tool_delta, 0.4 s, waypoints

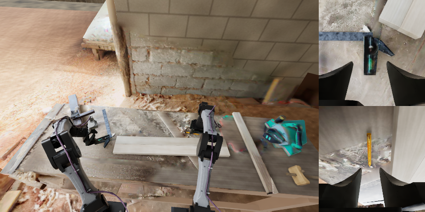R 256 851 527, -1 100 0, -19 0 -98, 39. L -395 831 457, 69 64 33, 43 0 -90, 74. Camera 894, 2 75 67, 100 -3 0

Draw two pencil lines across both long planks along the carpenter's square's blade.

R498506524496501503501 L500500500500500500499
